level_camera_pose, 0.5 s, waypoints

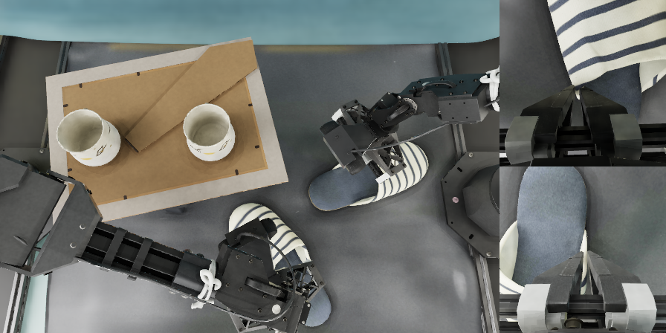R 186 649 210, -25 96 -14, -51 0 86, 2. L 32 648 -37, -3 100 5, 89 0 46, 2. Camera 681, -1 96 29, 100 1 0
R546662302475596486449500586002 L508662241497600505589500546002

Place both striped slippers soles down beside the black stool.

R549652303477596485448501585000 L508652240497600506588500547000
